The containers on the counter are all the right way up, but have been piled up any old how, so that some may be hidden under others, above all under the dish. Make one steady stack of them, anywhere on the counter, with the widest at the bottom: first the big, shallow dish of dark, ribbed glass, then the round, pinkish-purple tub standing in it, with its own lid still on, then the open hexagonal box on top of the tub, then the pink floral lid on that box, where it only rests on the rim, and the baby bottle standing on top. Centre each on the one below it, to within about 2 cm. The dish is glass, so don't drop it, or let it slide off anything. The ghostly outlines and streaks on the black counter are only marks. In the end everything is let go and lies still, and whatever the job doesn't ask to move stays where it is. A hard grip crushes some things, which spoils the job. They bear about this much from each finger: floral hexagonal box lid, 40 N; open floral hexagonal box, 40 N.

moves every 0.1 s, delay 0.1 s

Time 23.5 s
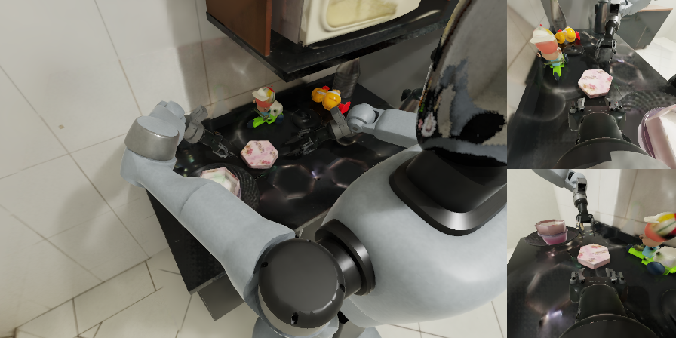C550 R533690437415553500500500600064e665632384 L483687431564574521532499405064e450589336

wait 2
R495504499 L505504501
R489507499 L509509502
R481512498 L516517503
R476514498500501501500 L519521504500501501500
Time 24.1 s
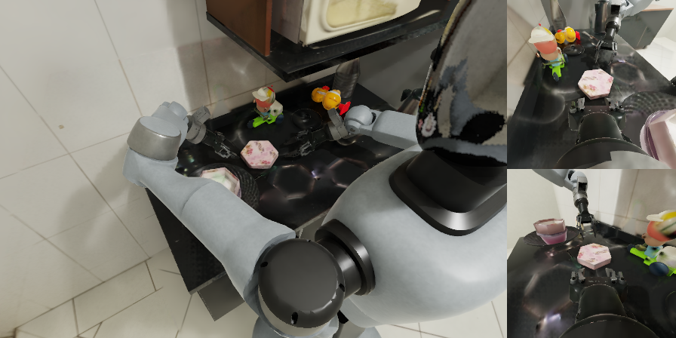C550 R530692437415553500500500600064e662635384 L486689432564574521532499405064e451590337

R477513498 L517520505
R481512499 L512517504
R487507501 L506512502
R492504500 L503507502
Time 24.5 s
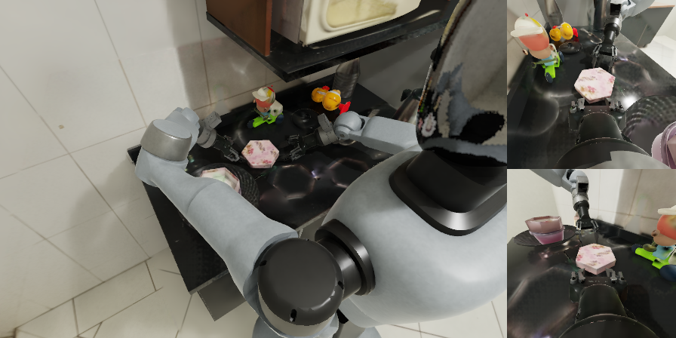C550 R522697437415552501501500600064e656640385 L492696434564574521531499405064e455594340

R495502497 L503503502e505499505
R496501496 L503501501e505498504
R497501495 L503499501
R497500495 L504498501
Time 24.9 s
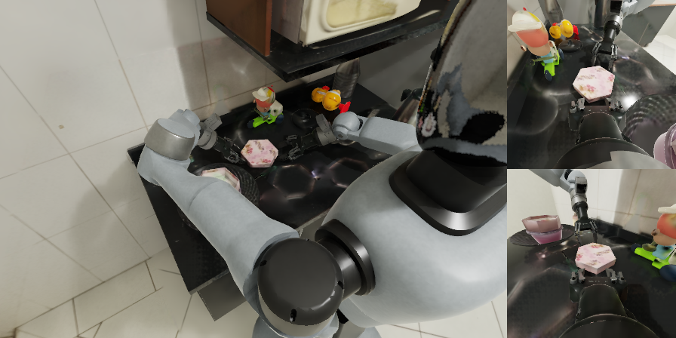C550 R521698437415552501502500600064e655641385 L492698434563575521532499405064e455594341

R497500496 L504498501
R497500496 L504498501
R497500496 L504499501
R497500496 L504499501
R495493496 L509495501
R492487496 L513491501
R490475492500498501500 L510479496501500498500
R487464487500496502500 L507470490500499498500
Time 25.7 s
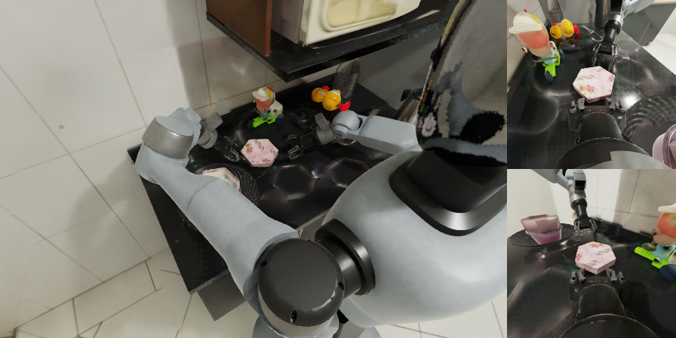C550 R521697437416554501502501600064e655640386 L492696434562576521533500406064e454590339

R481454479500493503500 L501461479500496498500
R478451473500491502500 L497457471501494498500
R474451466501489502500 L494456463500493498500
R474452463501488502500 L493457460500492498500
